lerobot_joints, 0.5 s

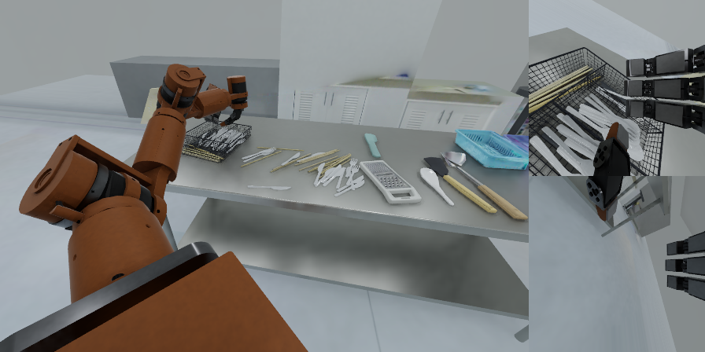R joints 109 -81 -140 -45 -98 95 148, 501 -437 -225, 58 13 -80, -15 99 5, 114, tips -129 -30 147, -227 -163 111, -204 -195 108, -176 -221 95. L joints -34 40 -122 42 -43 -57 125, 523 1028 88, -46 -10 -88, -51 84 17, 26, tips -133 66 123, -124 96 122, -98 121 121, -74 145 110. Torso joints 385. Base. Head 53 35. Camera 57 44 513, 50 65 -57, 80 -60 0
{"right_j1.pos": 108.9, "right_j2.pos": -80.5, "right_j3.pos": -140.4, "right_j4.pos": -45.4, "right_j5.pos": -98.3, "right_j6.pos": 94.6, "right_j7.pos": 147.9, "right_grip.pos": 100, "right_thumb_x.pos": -129.3, "right_thumb_y.pos": -29.6, "right_thumb_z.pos": 147.3, "right_index_x.pos": -227.2, "right_index_y.pos": -162.8, "right_index_z.pos": 110.7, "right_middle_x.pos": -203.6, "right_middle_y.pos": -194.8, "right_middle_z.pos": 108.1, "right_ring_x.pos": -176.4, "right_ring_y.pos": -221.2, "right_ring_z.pos": 95.1, "left_j1.pos": -34.3, "left_j2.pos": 40.4, "left_j3.pos": -121.7, "left_j4.pos": 41.6, "left_j5.pos": -42.6, "left_j6.pos": -57.3, "left_j7.pos": 124.6, "left_grip.pos": 21, "left_thumb_x.pos": -132.9, "left_thumb_y.pos": 65.9, "left_thumb_z.pos": 123.0, "left_index_x.pos": -123.6, "left_index_y.pos": 96.1, "left_index_z.pos": 121.7, "left_middle_x.pos": -98.3, "left_middle_y.pos": 120.8, "left_middle_z.pos": 121.2, "left_ring_x.pos": -74.3, "left_ring_y.pos": 144.6, "left_ring_z.pos": 109.9, "t1.pos": 385.0, "forward.pos": 0.0, "left.pos": 0.0, "turn_left.pos": 0.0, "pan.pos": 52.9, "tilt.pos": 34.6}

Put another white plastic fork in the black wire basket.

{"right_j1.pos": 108.9, "right_j2.pos": -80.5, "right_j3.pos": -140.4, "right_j4.pos": -45.4, "right_j5.pos": -98.3, "right_j6.pos": 94.6, "right_j7.pos": 147.9, "right_grip.pos": 100, "right_thumb_x.pos": -129.0, "right_thumb_y.pos": -29.9, "right_thumb_z.pos": 147.3, "right_index_x.pos": -226.6, "right_index_y.pos": -162.5, "right_index_z.pos": 111.2, "right_middle_x.pos": -203.0, "right_middle_y.pos": -194.4, "right_middle_z.pos": 108.8, "right_ring_x.pos": -176.2, "right_ring_y.pos": -221.0, "right_ring_z.pos": 95.3, "left_j1.pos": -36.6, "left_j2.pos": 40.4, "left_j3.pos": -121.4, "left_j4.pos": 41.8, "left_j5.pos": -43.2, "left_j6.pos": -57.5, "left_j7.pos": 126.7, "left_grip.pos": 21, "left_thumb_x.pos": -132.9, "left_thumb_y.pos": 65.9, "left_thumb_z.pos": 123.0, "left_index_x.pos": -123.7, "left_index_y.pos": 96.2, "left_index_z.pos": 121.8, "left_middle_x.pos": -98.4, "left_middle_y.pos": 120.8, "left_middle_z.pos": 121.2, "left_ring_x.pos": -75.1, "left_ring_y.pos": 145.5, "left_ring_z.pos": 110.0, "t1.pos": 385.0, "forward.pos": 0.0, "left.pos": 0.0, "turn_left.pos": 0.0, "pan.pos": 52.8, "tilt.pos": 34.7}
